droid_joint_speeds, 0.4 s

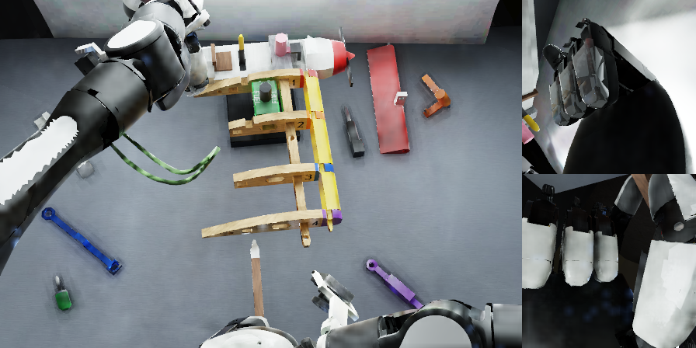R joints -29 -73 42 -132 15 22, 239 49 96, -25 -3 -97, 11 -99 1, 8, tips 38 88 67, 40 55 72, 25 72 4, 40 72 -9, 54 69 -26. L joints 14 -92 108 58 31 -2, 642 151 115, 6 -50 -86, 99 11 0, 60, tips 26 -112 72, 31 -29 74, 17 -69 6, 31 -69 -8, 46 -70 -20. Camera 169 52 745, 44 0 -90, 0 -100 0

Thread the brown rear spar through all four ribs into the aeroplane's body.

[0.00, 0.00, 0.01, 0.01, 0.00, -0.01, 1.00, 0.000, 0.000, 0.000, 0.000, 0.000, 0.000, 0.000, 0.000, 0.000, 0.000, 0.000, 0.000, 0.000, 0.000, 0.000, 0.00, -0.01, 0.00, 0.01, 0.00, -0.01, 0.32, 0.000, 0.000, 0.000, 0.000, 0.000, 0.000, 0.000, 0.000, 0.000, 0.000, 0.000, 0.000, 0.000, 0.000, 0.000]
